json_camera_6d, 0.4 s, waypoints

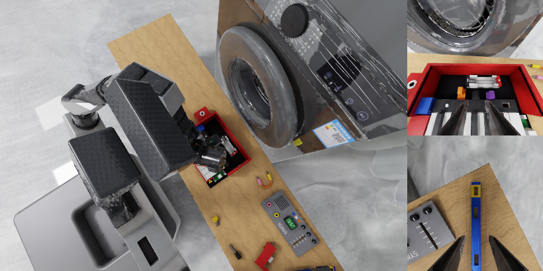R 379 489 683, 0 22 98, 10 97 -22, 32. L 40 42 753, 43 -8 90, 56 80 -20, 20. Camera 1167, 0 -23 -97
{"right": {"position": [0.379, 0.489, 0.683], "rotation": [0.995, -0.095, 0.024, 0.098, 0.970, -0.221], "gripper": 0.032}, "left": {"position": [0.040, 0.042, 0.753], "rotation": [0.703, -0.595, -0.391, 0.564, 0.800, -0.204], "gripper": 0.020}}

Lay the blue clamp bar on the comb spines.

{"right": {"position": [0.379, 0.490, 0.698], "rotation": [0.994, -0.104, 0.017, 0.105, 0.969, -0.225], "gripper": 0.033}, "left": {"position": [0.040, 0.043, 0.753], "rotation": [0.703, -0.595, -0.391, 0.564, 0.800, -0.204], "gripper": 0.022}}
